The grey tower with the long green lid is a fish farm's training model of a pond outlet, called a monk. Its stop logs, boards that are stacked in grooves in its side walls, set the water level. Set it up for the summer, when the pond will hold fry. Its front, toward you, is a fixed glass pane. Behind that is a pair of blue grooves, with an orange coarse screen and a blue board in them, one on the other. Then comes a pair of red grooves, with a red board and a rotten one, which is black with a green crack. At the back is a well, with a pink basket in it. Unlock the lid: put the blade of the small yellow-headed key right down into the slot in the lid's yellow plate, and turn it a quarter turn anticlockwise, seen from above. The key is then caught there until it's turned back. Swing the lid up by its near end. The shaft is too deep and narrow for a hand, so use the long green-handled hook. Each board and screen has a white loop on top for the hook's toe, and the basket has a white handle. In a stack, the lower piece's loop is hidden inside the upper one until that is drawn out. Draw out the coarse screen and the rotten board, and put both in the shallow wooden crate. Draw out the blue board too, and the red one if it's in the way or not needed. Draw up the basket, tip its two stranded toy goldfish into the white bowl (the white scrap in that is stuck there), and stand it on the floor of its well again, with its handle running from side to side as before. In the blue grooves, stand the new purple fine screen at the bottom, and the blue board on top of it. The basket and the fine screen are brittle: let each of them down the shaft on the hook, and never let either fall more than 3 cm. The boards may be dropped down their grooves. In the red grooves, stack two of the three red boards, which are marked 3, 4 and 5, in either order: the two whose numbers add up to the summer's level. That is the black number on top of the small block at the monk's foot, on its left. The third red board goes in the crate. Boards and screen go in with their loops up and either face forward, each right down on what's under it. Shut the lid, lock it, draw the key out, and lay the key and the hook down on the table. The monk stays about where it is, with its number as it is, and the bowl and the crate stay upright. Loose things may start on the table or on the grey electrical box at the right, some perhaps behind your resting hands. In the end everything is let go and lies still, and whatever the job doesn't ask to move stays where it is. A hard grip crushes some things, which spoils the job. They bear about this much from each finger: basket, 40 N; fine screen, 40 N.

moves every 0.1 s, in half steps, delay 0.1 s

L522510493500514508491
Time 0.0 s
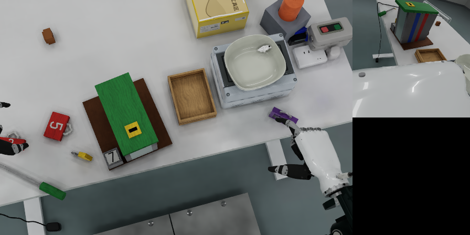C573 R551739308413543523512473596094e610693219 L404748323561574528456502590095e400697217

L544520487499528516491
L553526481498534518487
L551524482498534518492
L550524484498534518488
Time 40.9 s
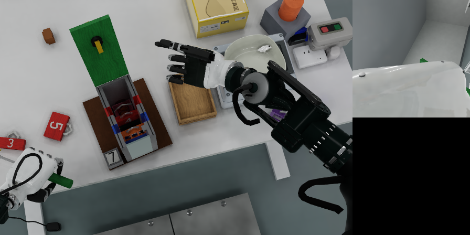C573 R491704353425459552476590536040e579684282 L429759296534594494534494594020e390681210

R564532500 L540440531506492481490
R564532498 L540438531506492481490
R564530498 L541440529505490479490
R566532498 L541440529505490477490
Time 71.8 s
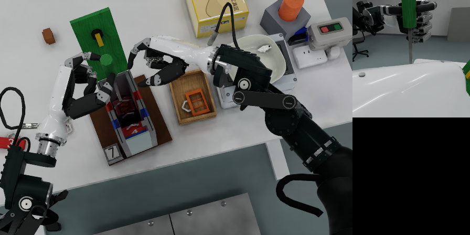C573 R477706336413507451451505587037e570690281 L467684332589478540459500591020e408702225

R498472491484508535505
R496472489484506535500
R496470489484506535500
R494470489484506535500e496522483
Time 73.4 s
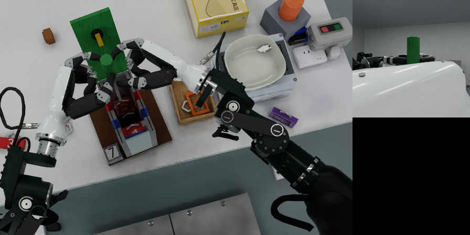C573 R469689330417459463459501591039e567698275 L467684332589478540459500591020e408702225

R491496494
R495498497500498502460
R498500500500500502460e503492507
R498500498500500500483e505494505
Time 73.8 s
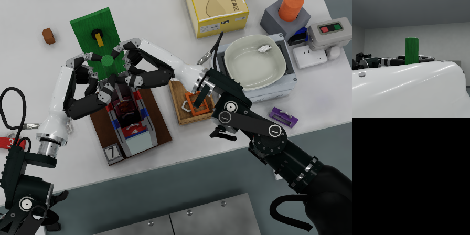C573 R468689330417458463459501591021e566698275 L467684332589478540459500591020e408702225

R498500498500498498483
R498500498500498500483
hold
hold
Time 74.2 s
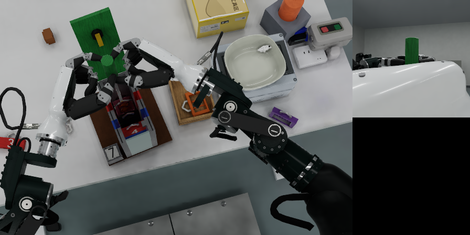C573 R468689330417458463459501591021e567697276 L467684332589478540459500591020e408702225

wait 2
L498498502500500500520
L498498502500500500520
L498500502500500500515
hold
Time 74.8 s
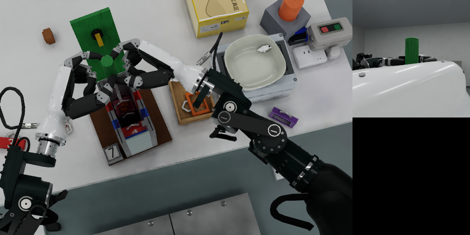C573 R468689329417458463459501591021e566697276 L466684332589478540459500591029e408702225

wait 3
L502488498499500506500
L502478498495500511500
L502470498495500513500
L500470500495500513500
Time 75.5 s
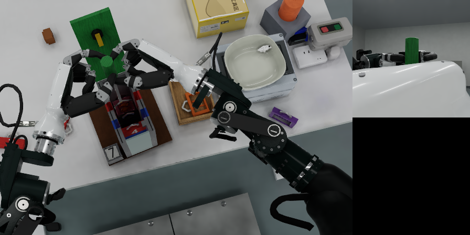C573 R468689329417458463458501591021e566697276 L467681332590484541459501591029e407700226

L502480498498502508467
L502490498502502502467e491484504
L498498502500498500484e494490501
L498498502500498500484
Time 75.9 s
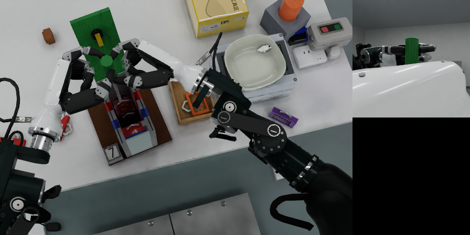C573 R468689329417458463459501591021e566697276 L467678332591488540460501591020e405696229

L498498500500500500484
hold
hold
hold
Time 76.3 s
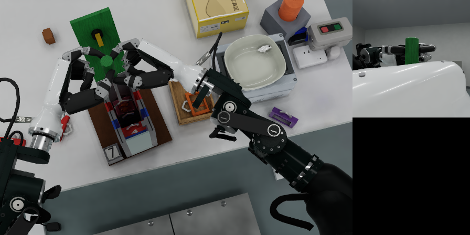C573 R468689329417458463459501591021e566697276 L467678332591489540460501591020e405695229

hold
R500500500500500500529
R500500500500500500529
R500500500500500500520
R500500500500500500506 L504502499
L504502499
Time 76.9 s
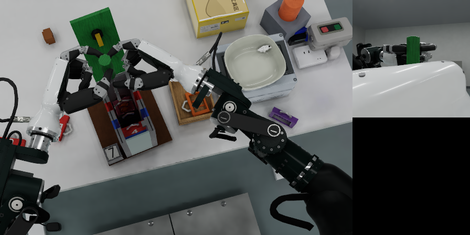C573 R468689329417458463458501591040e566697276 L466678332591488541459500591019e404695229

L504502501
hold
R526514512
R550526523
R566536533
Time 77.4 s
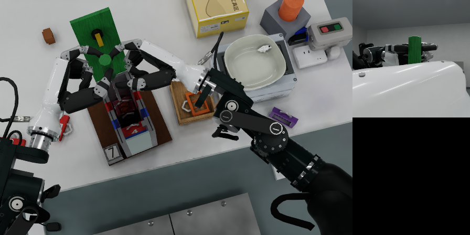C573 R470690330418458461457500590041e567697276 L466678332591488541459500591019e404695229

R563532530
R540522521 Le487482501
R516510510 L489516494e480486487
R503500503 L474524488
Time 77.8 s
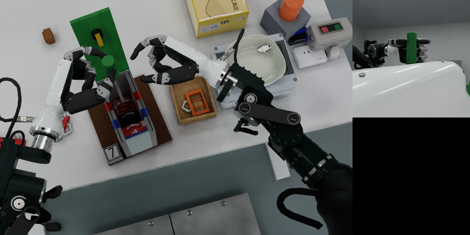C573 R480695335417458462458501591041e571696276 L467678332591488540460501592019e404694229

L476534487
L488522491
L489518494
L490516492
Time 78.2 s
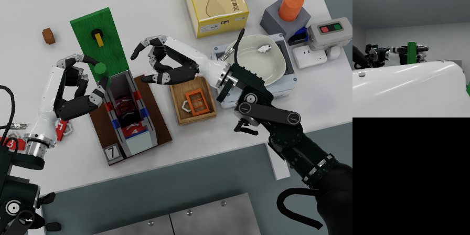C573 R480695335417458462458501591041e571696276 L464683330591489540460500591019e402695224

L487518493
L489514494498502500490
L489510495
L488510497
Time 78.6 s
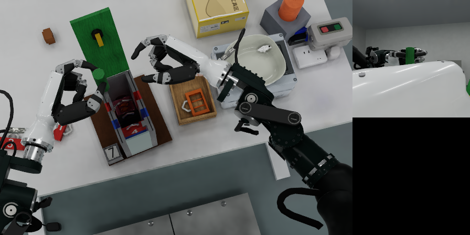C573 R480695335417458462458501591041e571696276 L462685329591489539461501592019e401695222

L490510498
L491510496
L491508496
L494506499
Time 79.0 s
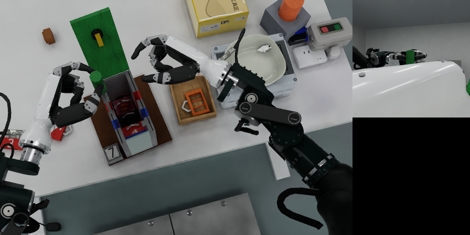C573 R480695335417458462458501591041e571696276 L461687328591489539461501592019e400695221

hold
hold
hold
hold
hold
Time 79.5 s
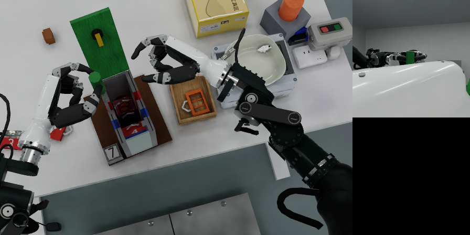C573 R480695335417458462458501591041e571696276 L461687328591489539461501592019e400695221

hold
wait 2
L500504500
L500510500
L502514500500498500490
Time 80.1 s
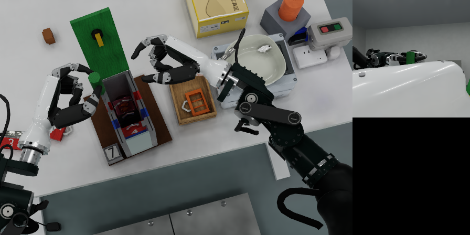C573 R480695335417458462458501591041e571696276 L460688328591489539460501592019e400695221

L502510500
L506508499
L504510499
L504512499
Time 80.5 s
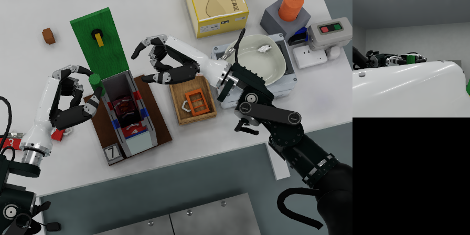C573 R480695335417458462458501591041e571696276 L460690328591489540459501591019e401696220

L502510500
L504508501
L504508501
L504508499
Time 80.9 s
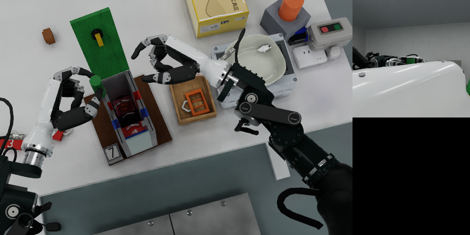C573 R480695335417458462458501591041e571696276 L460692328591489541459501591019e401697220

L502508498
L504510499
L504512501
L500500500
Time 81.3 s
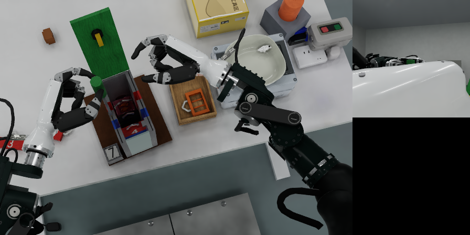C573 R480695335417458463458501591041e571696276 L460692328591488540459500591019e401697219

L500500500500500500490
L500500500
hold
hold
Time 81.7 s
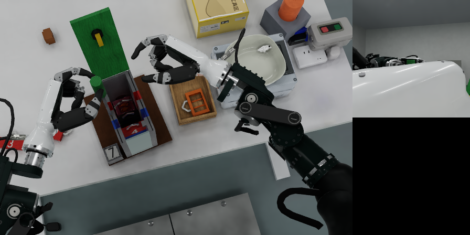C573 R480695335417458463458501591041e572696276 L460692328591488540459500591019e401697220

hold
R500512502505500485500 L516482503
R497526503513500470500 L529464508
R497526503518500463500 L547470510
R497524503518500463500 L557490512500502500490
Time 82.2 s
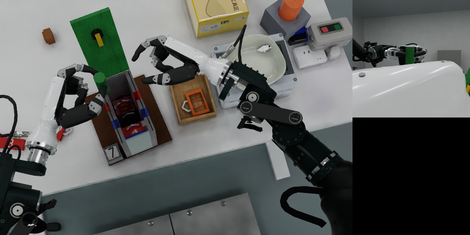C573 R480699335412472461459502591041e573694277 L463690330590489541459500591019e402697222

R497520503516500467500 L539530509
R497520503515500470500 L516554503
R497514503511500478500 L502560500
R498514502511500478500 L504562499
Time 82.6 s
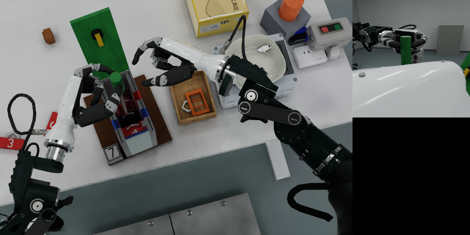C573 R479704336409497460459502591041e575690279 L469696331591489540459500591019e406700225

R496516501512500474500 L504566499
R496514501511500476500 L502566498
R495514503511500476500 L502566498
R495518503514500474500 L502570498
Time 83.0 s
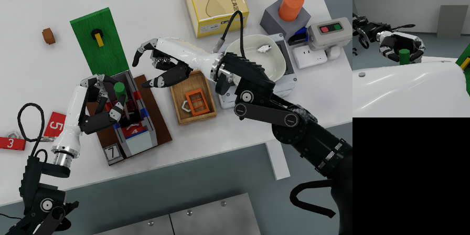C573 R479709337410516460460503592041e575687281 L469708331591489540459500591019e409704222

R496512501511500478500 L504562499
R496516501512500474500 L504540499
R495522503516498467500 L504526499
R493522503518498465496 L504514499
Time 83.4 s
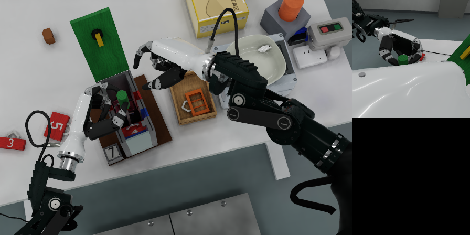C573 R479714338415537463461503592041e574684283 L469719331591489541459501591019e412707221

R489522502518498465500 L504504501
R488522499516498465500 L500498508
R488522499516498465500 L497498516
R488522499518498465500 L493494523
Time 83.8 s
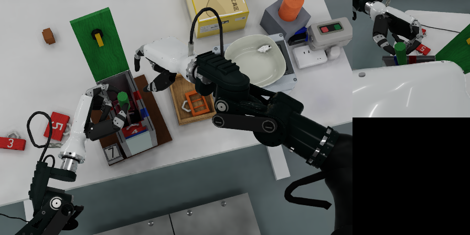C573 R479720339428562469462502592041e570680286 L469721332591490540460501591019e413708222

R488522499516500465500 L492492525
R488510499509500479500 L496480518
R488498497 L496472509
R496500499 L499446504
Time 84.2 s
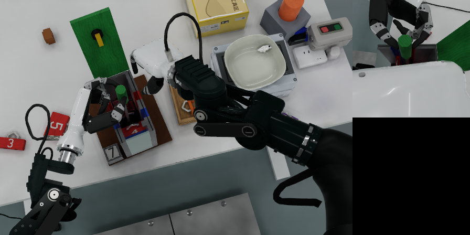C573 R478723339441576475463502593041e564677288 L468720335591489540460502592019e413707224

Re501490504 L498428502
Re501488504 L498426502
R500496502 L498428502
L498422502
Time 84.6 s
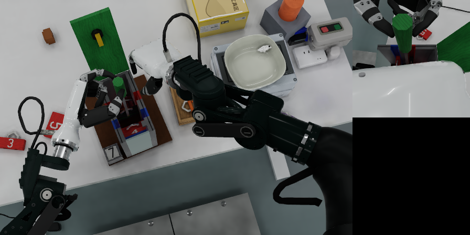C573 R478723339441577475462502593041e564676288 L468709335591489540460502591019e410704225

L500424502
L500426502e494486511
L500428502e494486511
L500430500
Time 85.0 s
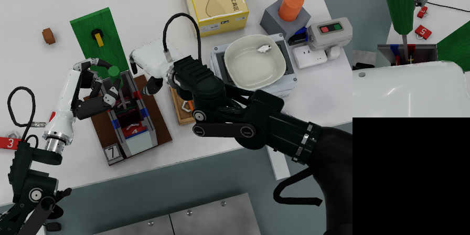C573 R478723339441577475462502593041e564676288 L467695335591489541459502591019e408700227

L500456500
L500462500
L500464500
L500458500
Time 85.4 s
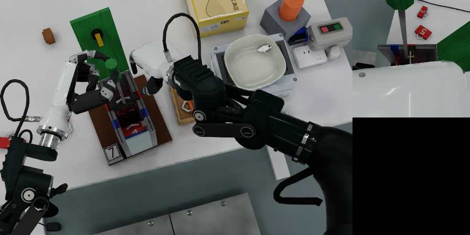C573 R478723339441577475462502593041e564676288 L468686335591489540460502591019e406697229

L500468502
L500472502
L500476500
L500480500e489478506
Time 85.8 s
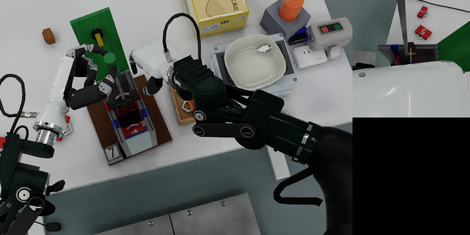C573 R478723339441577475462502593041e564676288 L468682335591489540460502591019e406695230

L500482500e487476505
Re501488504 L498482500
Re501488504 L500482500
R500494502 L500486500
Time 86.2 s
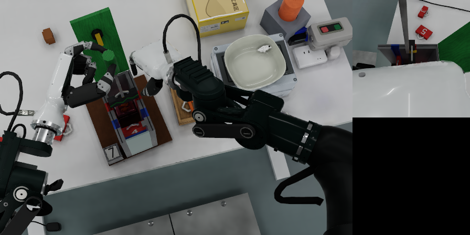C573 R478724339441577474462502593041e564675289 L467680335591489540460501591019e404692231

L500488500
L500490500
L500492500
L500492500
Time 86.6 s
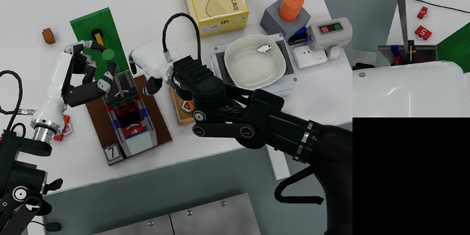C573 R478723339441577475462502593041e564675289 L468679335591489540460501592019e404692231

L500492500
L500494500
L498496500
hold
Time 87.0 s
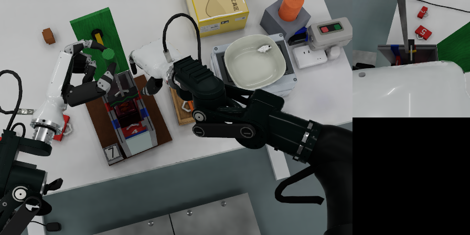C573 R478723339441577475462502593041e564675289 L468678335591489540460501592019e404692232

hold
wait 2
R492514498
R487524495
R482528490
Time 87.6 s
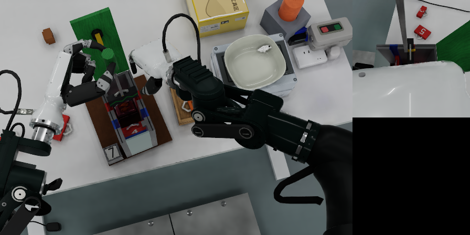C573 R477724339441577475463501593041e563675289 L467678335591489540460501591019e404692231

R486526491500498502500
R489520494
R491518494
R491514494
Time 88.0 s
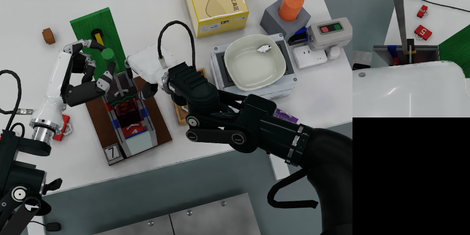C573 R475728338441577475462501593041e561677288 L467678335591489540460501591019e404692231

R491514494
R493514494
R493512494
R493512494e491496502
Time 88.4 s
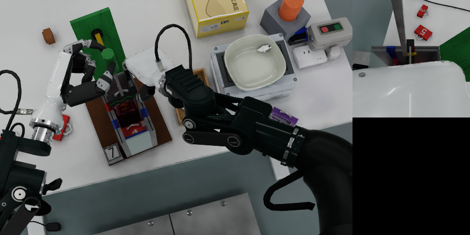C573 R474730337441577475462501593041e560678288 L467678335591489540460501591019e404692231

R495510497e493492503
R496498499500498500460
R498498500500498500460
R498500500500500500490
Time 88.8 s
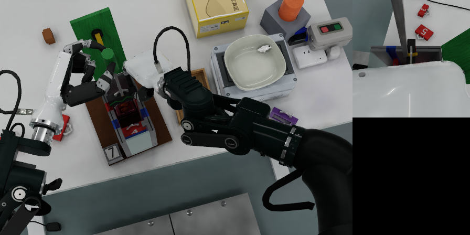C573 R473732337441577474462501592013e559677288 L467678335591489540460501591019e404692231

R498500500500500500492
R500500500500500500492
R498500500500500500492
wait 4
L500508500
L500514500
L500514500
L502510500
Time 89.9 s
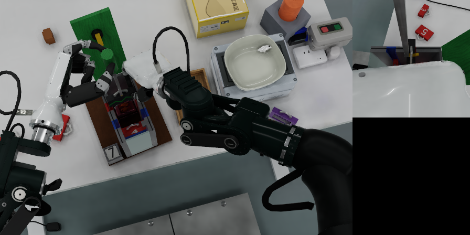C573 R473732337441577474462501592013e559677288 L467679335591489540459501591019e404692231

L513504478
L522504456
R519484516511502496491 L527522444
R537468535520504492491 L525538444e486510468
